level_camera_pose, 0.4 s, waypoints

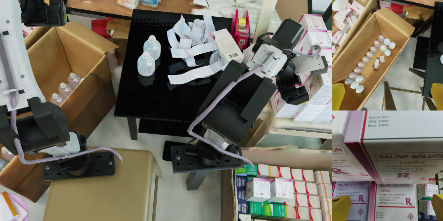R 412 759 447, 73 69 -2, 4 -8 -100, 87. L -286 574 504, -5 88 48, 100 1 9, 94. Camera 895, 3 91 42, 100 -4 0
R603690362573569498504492400087 L428644376495588548600501509094

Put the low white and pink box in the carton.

R602696360571570495504489401087
